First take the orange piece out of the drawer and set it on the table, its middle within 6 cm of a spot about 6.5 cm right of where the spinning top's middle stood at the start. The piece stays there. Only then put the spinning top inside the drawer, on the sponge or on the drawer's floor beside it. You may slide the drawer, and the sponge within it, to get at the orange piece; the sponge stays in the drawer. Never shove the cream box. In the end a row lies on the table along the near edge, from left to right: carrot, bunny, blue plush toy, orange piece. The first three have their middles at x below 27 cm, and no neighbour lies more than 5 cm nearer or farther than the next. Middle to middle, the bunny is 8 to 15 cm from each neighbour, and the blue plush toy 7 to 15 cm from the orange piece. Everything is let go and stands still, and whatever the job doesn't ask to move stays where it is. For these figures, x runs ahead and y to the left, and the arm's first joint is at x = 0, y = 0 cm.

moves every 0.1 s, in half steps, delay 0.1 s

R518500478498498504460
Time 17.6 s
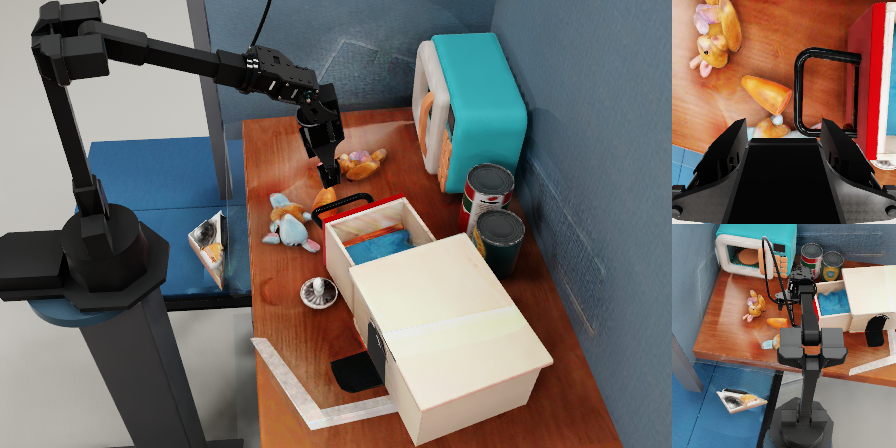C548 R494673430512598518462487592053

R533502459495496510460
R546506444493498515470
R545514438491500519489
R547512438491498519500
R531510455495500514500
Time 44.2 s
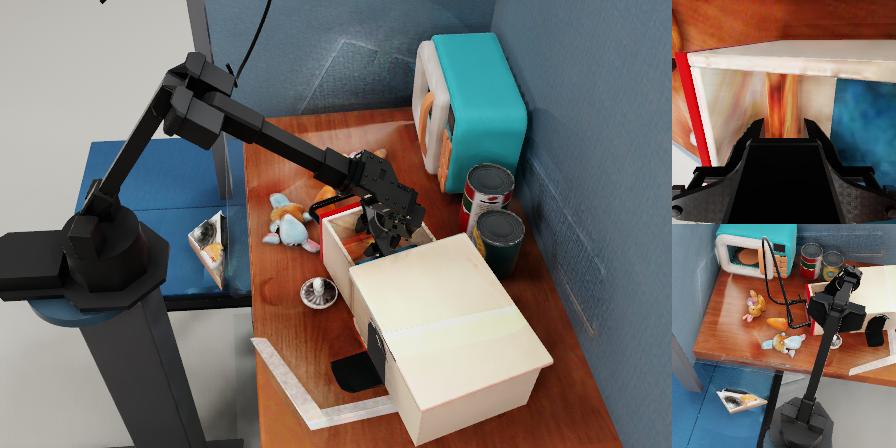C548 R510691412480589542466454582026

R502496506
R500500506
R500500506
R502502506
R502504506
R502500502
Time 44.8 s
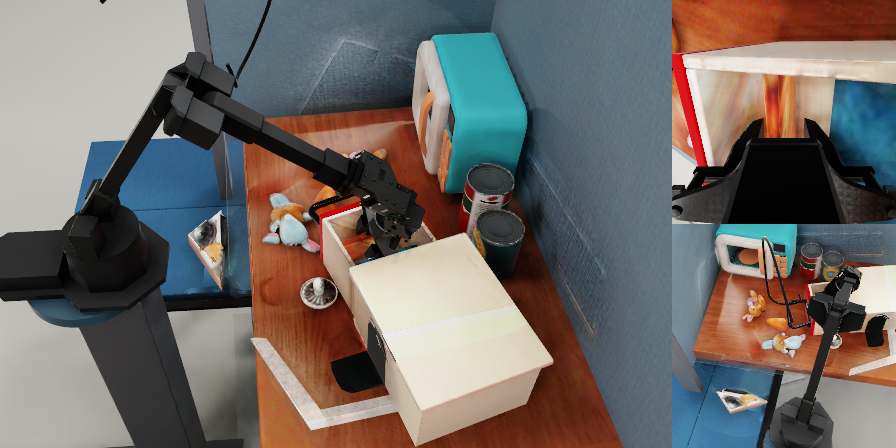C548 R510691412481589541466454582027

R502498500
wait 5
R502504504500500498495
R500508506500500498495
R502508496500500500494
R505510488
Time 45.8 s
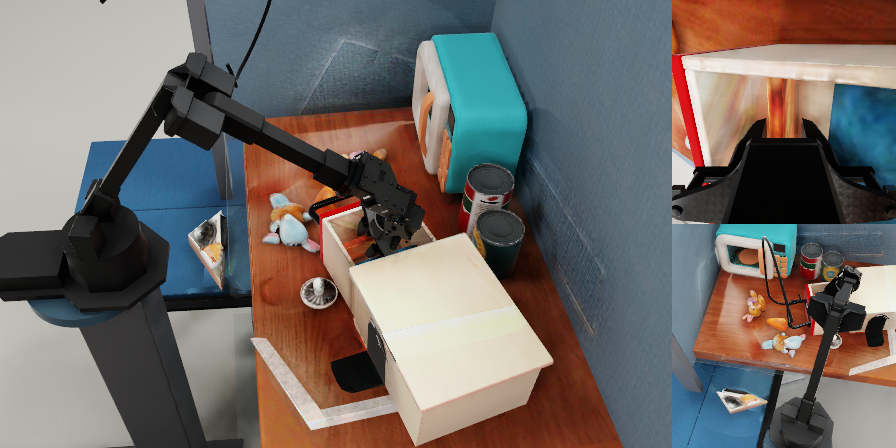C548 R511692412482589542464455582022

R505510492
R505510488
R503510486496502502500
R503510488
R503510488496502502495
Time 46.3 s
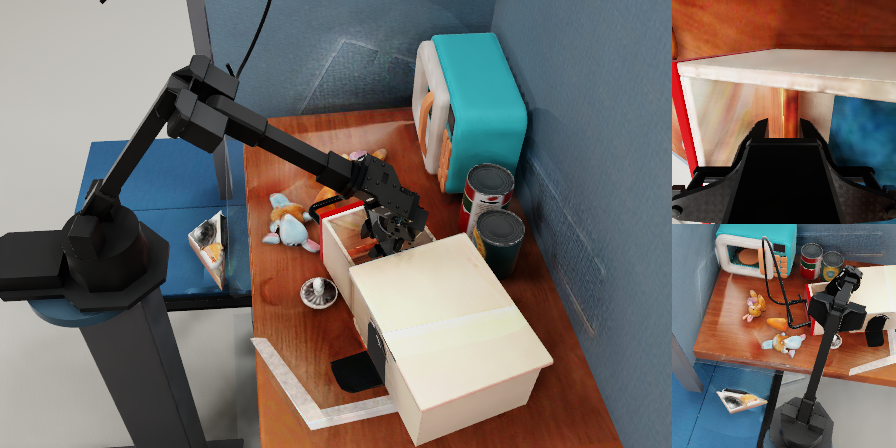C548 R512692412482589542463455581020

R503510486496500500495
R499510488496500502494
R499510488496502502494
R499510490498502502495
R499508492498500502495
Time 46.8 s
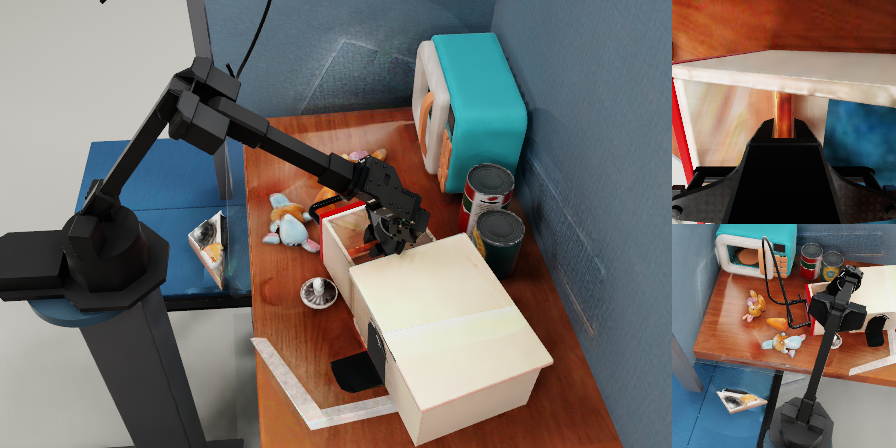C548 R512693411482589541463455581011

R499508492498500502495
R499508490498502502495
R497508492498502502495
R499508490498502502495
R499508492498500502495
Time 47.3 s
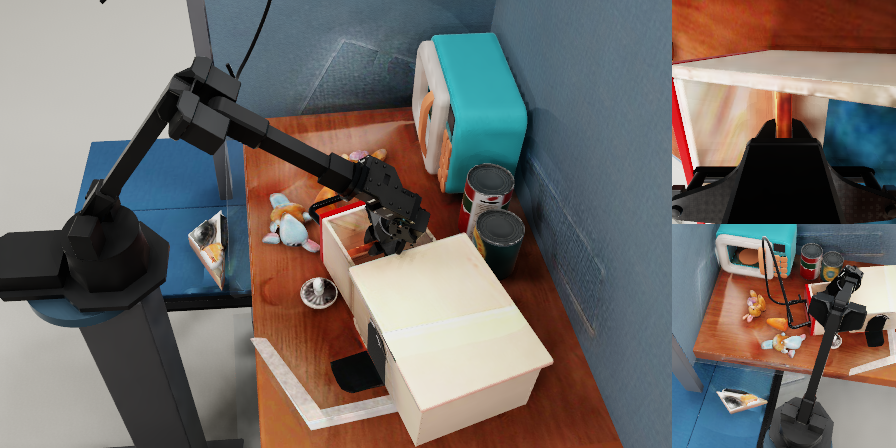C548 R512693411482589541463455581007

R499510490498502502507
R497504492
R497498492
R499500492
R497502492
R499502492
R499502492
R499502492
R499502492
R499502492
R499502492
R499502492
R498502494
R498502494
R500502494
R500500496
R500500496
R498502494
R498502494
R500502496
R500502496
R500500496
R500500496
R498502494
R498502496
R500500496
R500500494
R498502496
R499498492496500498500
R501492490492500497500
R503492486488500495500
